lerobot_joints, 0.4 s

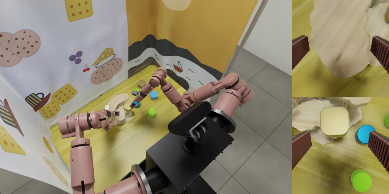R joints -54 112 87 -102 -10 110 -2, 449 -87 160, 40 17 -90, 39 -92 0, 73. L joints 165 -101 -102 -74 -127 -8 -42, 510 72 106, 41 -34 -85, -65 -76 0, 79. Camera -143 292 1226, 44 -36 -82, -63 -78 0
{"right_j1.pos": -54.1, "right_j2.pos": 112.3, "right_j3.pos": 87.1, "right_j4.pos": -101.6, "right_j5.pos": -10.1, "right_j6.pos": 109.7, "right_j7.pos": -2.1, "right_grip.pos": 89, "left_j1.pos": 165.1, "left_j2.pos": -101.2, "left_j3.pos": -102.0, "left_j4.pos": -73.7, "left_j5.pos": -126.5, "left_j6.pos": -7.7, "left_j7.pos": -41.8, "left_grip.pos": 98}

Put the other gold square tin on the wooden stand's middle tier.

{"right_j1.pos": -52.3, "right_j2.pos": 103.9, "right_j3.pos": 97.8, "right_j4.pos": -106.2, "right_j5.pos": -4.7, "right_j6.pos": 114.4, "right_j7.pos": -8.9, "right_grip.pos": 100, "left_j1.pos": 159.1, "left_j2.pos": -96.6, "left_j3.pos": -103.7, "left_j4.pos": -80.8, "left_j5.pos": -124.9, "left_j6.pos": -8.3, "left_j7.pos": -40.1, "left_grip.pos": 100}
